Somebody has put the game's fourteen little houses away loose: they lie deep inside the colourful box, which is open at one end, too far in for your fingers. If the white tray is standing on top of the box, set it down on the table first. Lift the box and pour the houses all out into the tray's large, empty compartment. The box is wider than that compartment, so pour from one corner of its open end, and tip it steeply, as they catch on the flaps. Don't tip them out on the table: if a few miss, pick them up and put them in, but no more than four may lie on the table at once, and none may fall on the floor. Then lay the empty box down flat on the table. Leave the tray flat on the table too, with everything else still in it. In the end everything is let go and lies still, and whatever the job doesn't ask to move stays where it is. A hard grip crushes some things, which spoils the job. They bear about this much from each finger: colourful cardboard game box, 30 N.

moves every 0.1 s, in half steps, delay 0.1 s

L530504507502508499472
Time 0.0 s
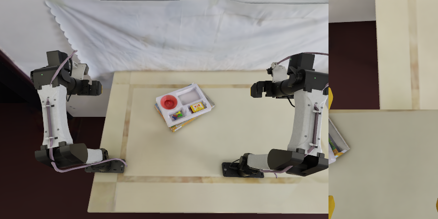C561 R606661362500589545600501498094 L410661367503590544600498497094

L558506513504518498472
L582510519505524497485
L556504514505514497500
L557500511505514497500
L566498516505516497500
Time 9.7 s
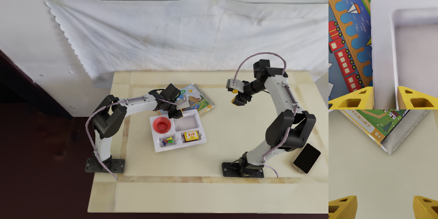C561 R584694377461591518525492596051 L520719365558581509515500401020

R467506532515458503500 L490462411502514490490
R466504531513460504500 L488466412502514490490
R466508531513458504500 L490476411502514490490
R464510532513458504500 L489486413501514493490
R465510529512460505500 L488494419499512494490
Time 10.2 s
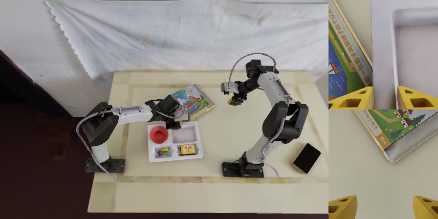C561 R580701380459591509501490600051 L518719348559580503504501400019

R465512529512460505500 L489506425499510494490
R468514530512460505500 L485524427498508496490
R468512530512462505500 L480538430496506500490
R474504524510472506500 L484522452
R475500522509476504500 L491512469498498496490
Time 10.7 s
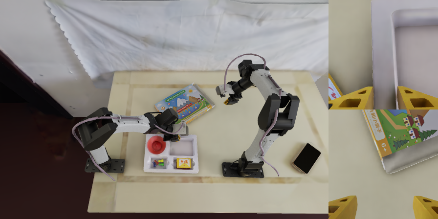C561 R577707383459591502478488597051 L516725334560580498494501400019

R476498519509478504500 L495510478500498496490
R476500519507480505500 L492516475
R480502517505482504500 L491518478
R482500518505486504500 L490520480498500501490
R483498515505488504500 L489520483
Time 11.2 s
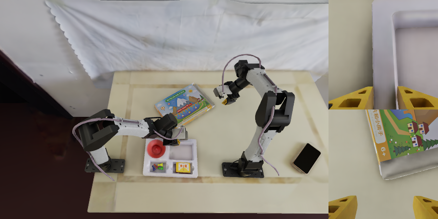C561 R574710385459591498467487593051 L516728330563578497494501400019

R483496515506488504500 L489522483
R484494517506490504500 L488526481
R484494517506490504500 L486528482
R486496516505492504500 L484528486501502506490
R488494515505494504500 L483526489502500508490
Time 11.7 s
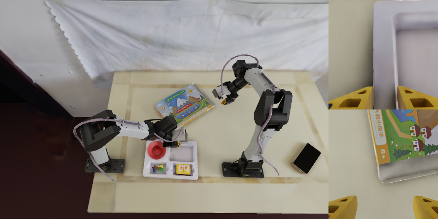C561 R573711385459591497461486591051 L517729328564576496494500400019

R489492514505496504500 L483526489502500508490
R489488514505496504500 L481526489502500508490
R489488514505496504500 L479526490500500509490
R489488514505498504500 L479526490500500509490
R488492508 L479526490500500509490
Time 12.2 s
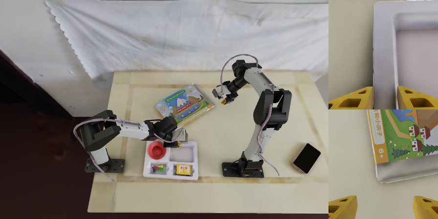C561 R573711387459591497459484590051 L517729328565576496493500400019

R490496503 L480526492500500509490
R493496504 L480524492500500509490
R497498504 L481524489500500509490
L481524489500500509490
L481524489500500509490
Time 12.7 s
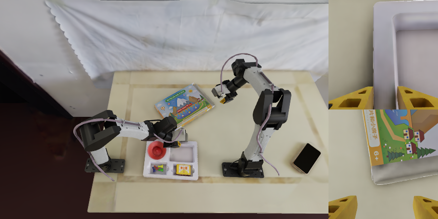C561 R572711387457590497459483590051 L517729328565576496493501400019

L479524490501500511490
L479524490501500511490
L480524492501500511490
L480524492501500511490
L480522492500500509525
L480518492500500509525
L483510493500500509516
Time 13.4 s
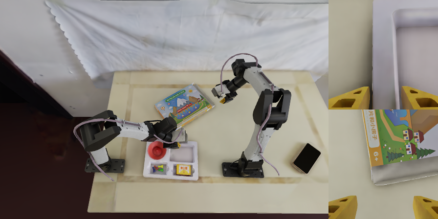C561 R572711387457590497459483590051 L515732327563577496493501400035

L504484503
R501508497494500496500 L510446506
R500518496488500495500 L511414508502500495500
R500518496490500494500 L520402512505500488500
R502522495489498492500 L547398530511484478500
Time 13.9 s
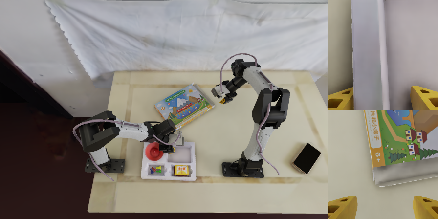C561 R572713387457590493459487590051 L509733324554584493493496400043

R504524494487498488500 L554408540514470479500
R504530495485498488500 L549424543513456486500
R504532495485498488500 L548426550512446487500
R504532495487498488500 L548428554512440487491
R504530495489498488500 L546430555512436487491
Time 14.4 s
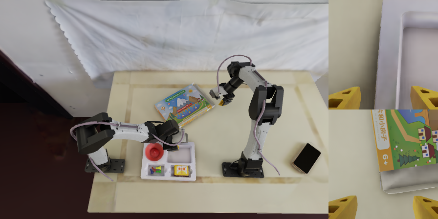C561 R571718386460590485458497591051 L514728328554584508509504400041

R504528495489498488500 L543438554512436489485
R504528495490498489500 L542446555512436489489
R504528495492498488500 L539452554513436491485
R504526495493498490500 L539452554512434489490
R503522496493498490500 L539452554512434489488
